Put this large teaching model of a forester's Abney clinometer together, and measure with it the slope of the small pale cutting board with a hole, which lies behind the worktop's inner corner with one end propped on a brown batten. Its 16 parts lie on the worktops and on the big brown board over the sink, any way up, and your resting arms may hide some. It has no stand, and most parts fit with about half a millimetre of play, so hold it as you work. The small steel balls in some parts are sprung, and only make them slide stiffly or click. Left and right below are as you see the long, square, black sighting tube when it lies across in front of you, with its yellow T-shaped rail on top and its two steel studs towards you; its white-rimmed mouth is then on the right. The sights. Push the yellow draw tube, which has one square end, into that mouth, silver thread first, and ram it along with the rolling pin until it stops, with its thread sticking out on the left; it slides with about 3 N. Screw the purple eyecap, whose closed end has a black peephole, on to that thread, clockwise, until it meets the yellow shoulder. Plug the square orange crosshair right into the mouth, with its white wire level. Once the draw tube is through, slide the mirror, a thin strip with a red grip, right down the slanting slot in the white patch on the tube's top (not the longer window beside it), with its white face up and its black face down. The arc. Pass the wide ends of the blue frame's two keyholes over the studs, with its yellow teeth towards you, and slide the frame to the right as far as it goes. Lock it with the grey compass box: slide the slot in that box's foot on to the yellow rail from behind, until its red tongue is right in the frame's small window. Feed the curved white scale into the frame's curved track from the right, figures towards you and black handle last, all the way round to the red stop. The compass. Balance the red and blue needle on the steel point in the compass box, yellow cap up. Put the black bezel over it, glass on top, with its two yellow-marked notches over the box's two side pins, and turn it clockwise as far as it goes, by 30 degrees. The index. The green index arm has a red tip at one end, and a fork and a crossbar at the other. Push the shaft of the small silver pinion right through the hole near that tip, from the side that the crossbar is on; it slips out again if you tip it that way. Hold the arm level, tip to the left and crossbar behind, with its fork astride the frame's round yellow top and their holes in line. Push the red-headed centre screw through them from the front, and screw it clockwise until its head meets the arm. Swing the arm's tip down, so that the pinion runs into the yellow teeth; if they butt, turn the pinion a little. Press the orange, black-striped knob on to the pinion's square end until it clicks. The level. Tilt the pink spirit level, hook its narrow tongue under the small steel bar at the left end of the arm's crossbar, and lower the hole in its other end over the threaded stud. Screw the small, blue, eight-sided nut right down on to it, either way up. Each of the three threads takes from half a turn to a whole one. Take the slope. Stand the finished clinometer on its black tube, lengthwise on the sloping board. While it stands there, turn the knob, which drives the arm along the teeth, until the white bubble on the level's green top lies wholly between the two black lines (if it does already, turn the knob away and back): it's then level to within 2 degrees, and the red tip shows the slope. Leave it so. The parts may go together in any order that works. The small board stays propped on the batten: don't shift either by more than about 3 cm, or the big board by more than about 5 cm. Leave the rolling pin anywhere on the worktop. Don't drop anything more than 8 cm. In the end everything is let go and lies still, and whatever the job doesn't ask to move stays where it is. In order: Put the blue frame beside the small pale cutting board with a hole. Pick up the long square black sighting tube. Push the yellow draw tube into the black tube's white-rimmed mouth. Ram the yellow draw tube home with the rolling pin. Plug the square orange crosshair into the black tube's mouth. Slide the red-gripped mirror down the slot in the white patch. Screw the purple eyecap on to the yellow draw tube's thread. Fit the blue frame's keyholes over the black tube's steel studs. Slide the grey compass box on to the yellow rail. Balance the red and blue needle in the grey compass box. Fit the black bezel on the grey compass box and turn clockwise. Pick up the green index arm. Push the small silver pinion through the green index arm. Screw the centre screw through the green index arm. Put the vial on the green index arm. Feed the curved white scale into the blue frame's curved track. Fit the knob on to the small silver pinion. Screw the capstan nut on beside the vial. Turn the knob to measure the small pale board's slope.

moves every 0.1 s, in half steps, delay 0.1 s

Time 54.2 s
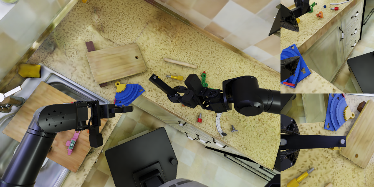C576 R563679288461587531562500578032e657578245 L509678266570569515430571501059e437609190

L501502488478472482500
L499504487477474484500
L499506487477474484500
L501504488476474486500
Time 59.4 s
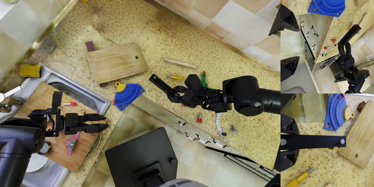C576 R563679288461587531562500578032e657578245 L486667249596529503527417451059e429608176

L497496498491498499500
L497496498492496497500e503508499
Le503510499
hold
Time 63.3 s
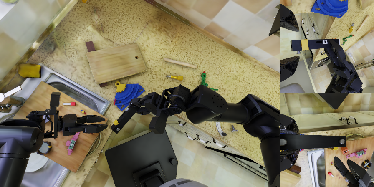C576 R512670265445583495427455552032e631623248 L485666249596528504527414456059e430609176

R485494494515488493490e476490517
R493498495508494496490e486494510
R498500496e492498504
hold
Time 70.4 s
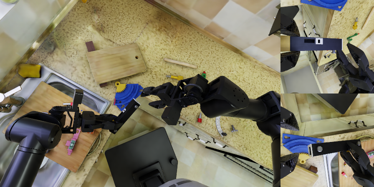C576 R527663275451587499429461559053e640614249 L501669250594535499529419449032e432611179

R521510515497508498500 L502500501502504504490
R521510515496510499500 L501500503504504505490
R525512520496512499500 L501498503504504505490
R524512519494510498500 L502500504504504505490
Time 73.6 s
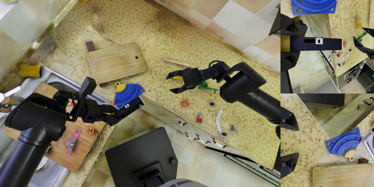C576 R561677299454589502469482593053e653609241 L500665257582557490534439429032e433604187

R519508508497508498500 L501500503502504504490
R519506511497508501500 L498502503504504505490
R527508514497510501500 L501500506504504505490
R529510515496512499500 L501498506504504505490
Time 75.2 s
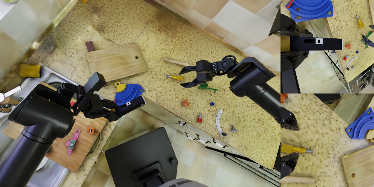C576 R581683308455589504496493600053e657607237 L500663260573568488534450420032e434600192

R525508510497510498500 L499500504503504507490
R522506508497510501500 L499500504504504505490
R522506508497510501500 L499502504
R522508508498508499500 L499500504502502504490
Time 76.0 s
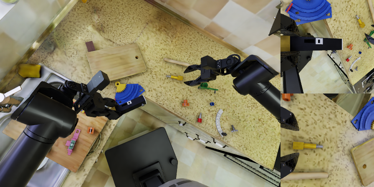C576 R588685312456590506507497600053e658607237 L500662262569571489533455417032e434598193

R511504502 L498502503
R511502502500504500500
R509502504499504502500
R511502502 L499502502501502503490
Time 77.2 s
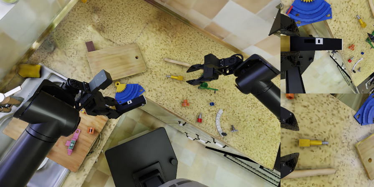C576 R593687313457590507513499599053e658606236 L500662262566574488533458416032e435597194

R508502503
R503502502 L498498503
L498498503
hold
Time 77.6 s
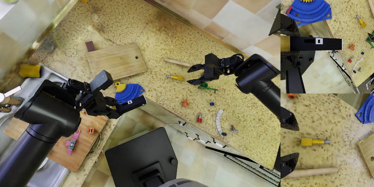C576 R594687314457590507514499599053e658607236 L500662262566574488533458415032e435597194

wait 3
R497510501500502500491
R494518501500502500491
R493524500498502499492
R494522498
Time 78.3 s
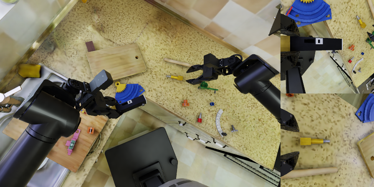C576 R593689314457590507515499599046e658608237 L500662263566574489533458415032e435597194

R493518500
R495516504
R496516502
R494514501
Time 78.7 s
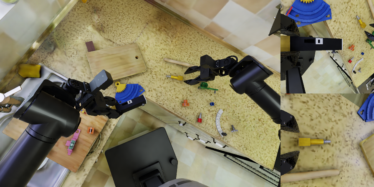C576 R592693314457590507515500599044e656610237 L500662263566574489533458415032e435597194

R496512502
R494510501
R496510502
R496508502499500502500
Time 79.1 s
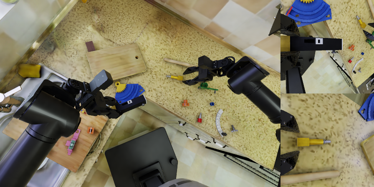C576 R591695314457590507515500599044e655611237 L500662263566574489533458415032e435597194

R499506502
R499504502
R497506501
R496508499
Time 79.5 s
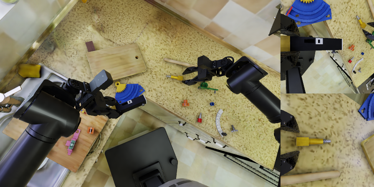C576 R590696314456590506515501599044e654612238 L500662263566574489533458415032e435597194

R497508501
R497508501
R497506501
R497506501
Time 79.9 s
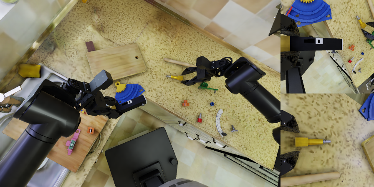C576 R590698314456590506515501599044e653613238 L500662263566574489533458415032e435597194

R499506502
R497506501
R496506502
R496506502
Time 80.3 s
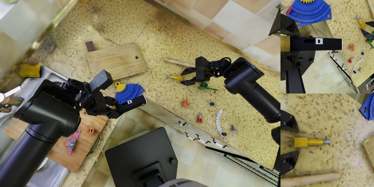C576 R589699314456590506515501599044e653614238 L500662263566574489533458415032e435597194

R499504502500502500460
R500502500500500500460
R500502500500500500465
R500500500500500500479
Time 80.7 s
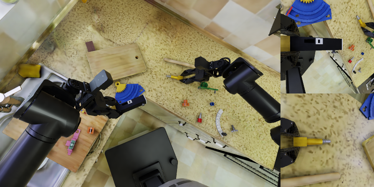C576 R589699315456590506515501599021e653614238 L500662263566574489533458415032e435597194

R500500500500500500479
R500500500500500500479
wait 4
R500488500
R500476500
R502468501
R502470504
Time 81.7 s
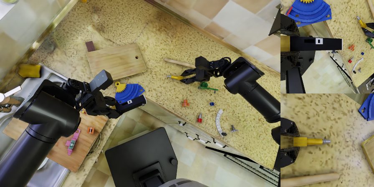C576 R589697314457590506515501599022e653613238 L500662263566574489533458415032e435597194

R499472502
R497468501
R496466499
R497464501500498500490
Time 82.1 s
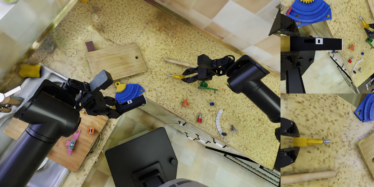C576 R588691314457590506515501599022e654611238 L500662263566574489533458415032e435597194

R497466501
R498466503500498500490
R491470496497496501490
R486472493494494501490
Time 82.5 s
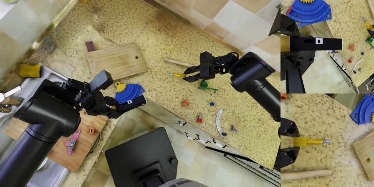C576 R588686313456590504514502599022e655609239 L500662263566574489533458415032e435597194

R484476491494492501490 L500500500500502500490
R482476490494492501490
R482476490496494499490
R484480491496494499490
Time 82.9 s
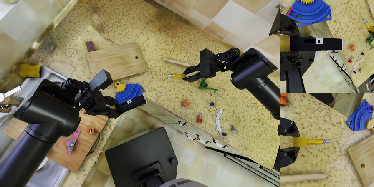C576 R585681311456590498509507599022e654608241 L500662263566575489533459415032e435597194

R481482489494492501490
R482484487494492501490
R479484488493492500490
R477484487493492500490 L500500500
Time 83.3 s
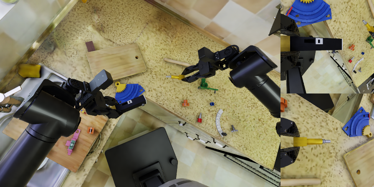C576 R581678308456590492504511599022e652608243 L500662263566574488532458415032e435597194

R477482487493492500490
R480482486494492498490
R486488493497494501490
R484488491497492501490 L497500501
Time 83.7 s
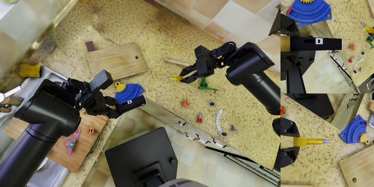C576 R577675306457589485498516599022e649608246 L500662263566574488532458415032e435597194

R483486486493492500490
R479482485493492500490
R480482486494492498490
R480482486494490498490
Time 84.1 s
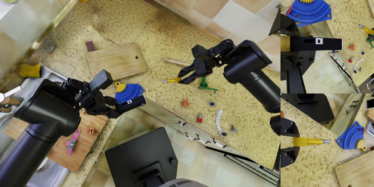C576 R574673303459589479493520598022e646608248 L500662263566574488532458415032e435597194

R479482485493490500490
R484486491496494499490
R484486491496494499490
R485484487494492498490
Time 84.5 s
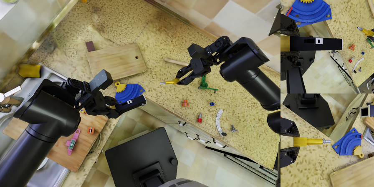C576 R570669299461588472487525596022e643607251 L500662263566574488532458415032e435597194

R481482485494492498490
R481480485494492498490e489480516
R481480485493492500490e489476516
R484480489496492499490
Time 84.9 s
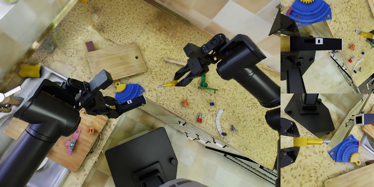C576 R566666296463587466482529594022e640606253 L500662263566574488532458415032e435597194

R485484490496492499490
R483484486494492498490
R483484486494492498490
R481482485496492499490e487474515
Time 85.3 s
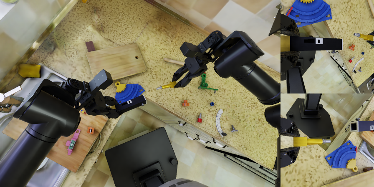C576 R563663293466585461477533592022e637603256 L500662263566574488532458415032e435597194

R483482486497494498490e490470515
R490482490496494495490
R487482486495492497490
R486486488496494499490
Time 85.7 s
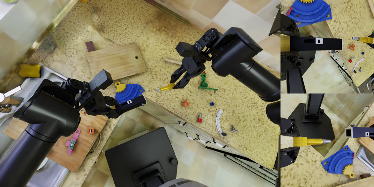C576 R560660290469584456473537589022e635599258 L500662263566574488532458415032e435597194

R490490493e494476508
R492492494497498501490e496474509
R496492495498496499490
R492494494
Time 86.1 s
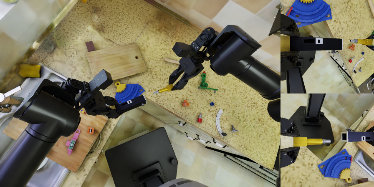C576 R557658289471583453471539588022e633596260 L500662263566574488532458415032e435597194

R488494492498496499490
R488494492e492480509
R492494494e494478508
R497494498498498499490
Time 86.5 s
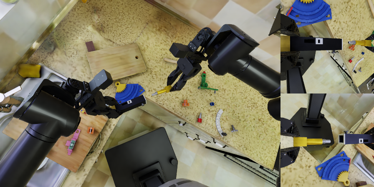C576 R555657287472583452470540587022e632595261 L500662263566574488532458415032e435597194

R497496498
R493496495
R493496495
R493494495498498499490e494480505
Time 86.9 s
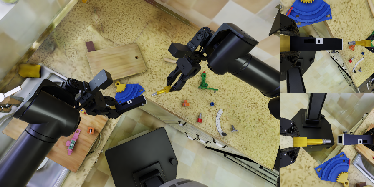C576 R554657286473583451469541586022e631593262 L500662263566574488532458415032e435597194

R493496495e494476505
R496496499
R494498498
R492500497
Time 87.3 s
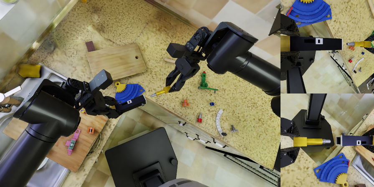C576 R553656286474583450469541586022e630590262 L500662263566574488532458415032e435597194

R492500497
R493500495
R493500495
R495498497e498484503
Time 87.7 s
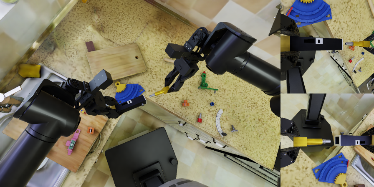C576 R552657285474583451469541586022e629590263 L500662263566574488532458415032e435597194

R497498498e499484502
hold
hold
hold
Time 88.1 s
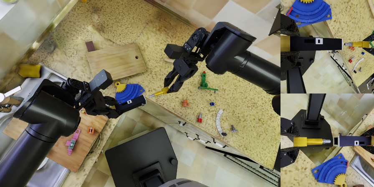C576 R551656285474583450469541586022e629589263 L500662263566574488532458415032e435597194

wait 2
R489502495
R480502491
R476502489
R476502489
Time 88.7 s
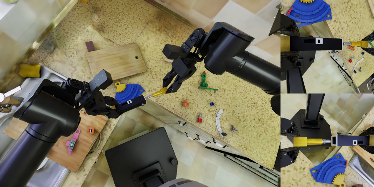C576 R549657284473583450469541586022e627589263 L500662263566574488532458415032e435597194

R475502487
R471502485
R476502489
R478502490
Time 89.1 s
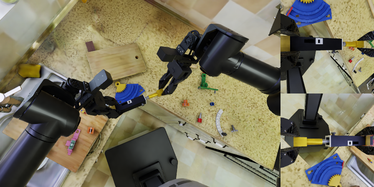C576 R544657282473583450469541586022e625589264 L500662263566574488532458415032e435597194

R480502491
R478502490
R481502489
R482502490e485492504
